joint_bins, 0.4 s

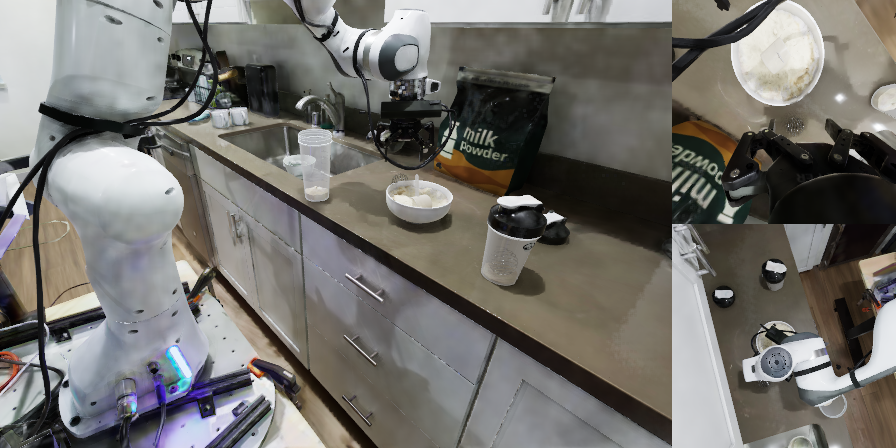R joints 13 22 -9 -101 5 128 -39, 672 53 117, 9 1 -100, -66 75 -5, 87. Camera -23 -494 432, 55 66 -51, 77 -64 0

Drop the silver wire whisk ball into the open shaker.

131 139 129 140 128 128 144 255
